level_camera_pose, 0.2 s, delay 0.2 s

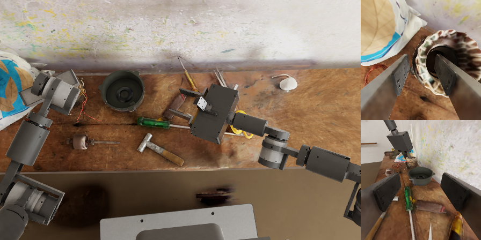R -4 1045 422, -88 25 40, 41 1 91, 64. L -397 1117 490, -19 92 35, 88 1 47, 38. Camera 1195, 0 94 33, 100 0 0
R499761355412525540541501591064 L401779372481592535588501547038

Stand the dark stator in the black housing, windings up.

L401779373481592535588501547000
